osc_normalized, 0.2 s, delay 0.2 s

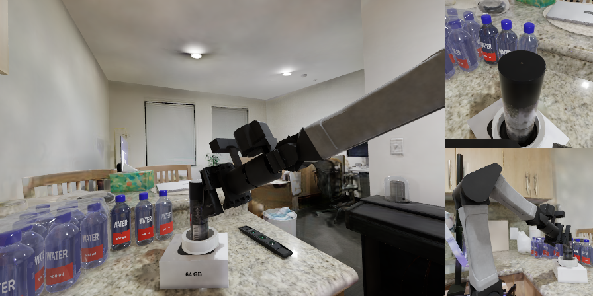R 431 31 172, 91 6 -42, 6 -100 0, 74. Camera 108 322 323, 71 -70 2, -70 -71 -3

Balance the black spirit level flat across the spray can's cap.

[-0.035, -0.172, -0.080, -0.007, 0.007, -0.068, -0.98]
